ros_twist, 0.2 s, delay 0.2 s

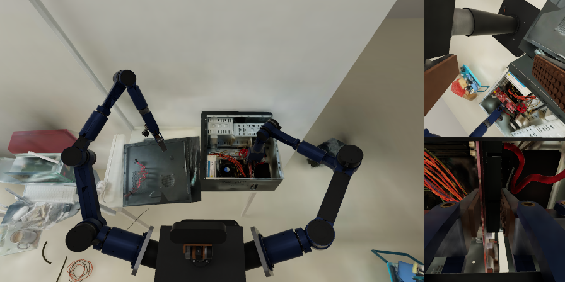R 462 -266 140, 0 1 -100, 1 -100 -1, 17. L 384 191 483, -50 -33 -80, 68 42 -60, 74. Camera -95 -45 1366, 50 1 -86, 1 -100 -1

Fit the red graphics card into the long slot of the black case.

right_twist: {linear: {x: -0.008, y: 0.000, z: -0.017}, angular: {x: 0.00, y: 0.00, z: 0.00}}
right_gripper: {position: 0.000}
left_twist: {linear: {x: 0.000, y: 0.000, z: 0.000}, angular: {x: 0.00, y: 0.00, z: 0.00}}
left_gripper: {position: 0.075}
